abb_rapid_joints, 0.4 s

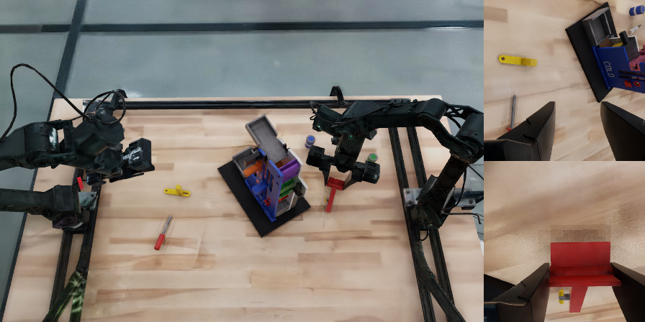R joints -38 100 50 -50 -22 68, 96 -235 33, -38 13 -92, -33 -95 0, 43. L joints 16 48 51 -57 1 -77, 58 240 220, 15 -57 -81, 1 -81 58, 33. Camera -310 11 1041, 43 1 -90, 0 -100 -1
T_ROB_R: MoveAbsJ [-38.3,99.9,50.3,-49.5,-21.7,68.4], vmax, fine, tool0;
T_ROB_R: g_MoveTo 43.3;
T_ROB_L: MoveAbsJ [15.5,48.5,51.3,-57.2,0.7,-77.4], vmax, fine, tool0;
T_ROB_L: g_MoveTo 32.8;

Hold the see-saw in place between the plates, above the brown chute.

T_ROB_R: MoveAbsJ [-34.6,93.1,56.3,-53.7,-18.3,67.2], vmax, fine, tool0;
T_ROB_R: g_MoveTo 0.0;
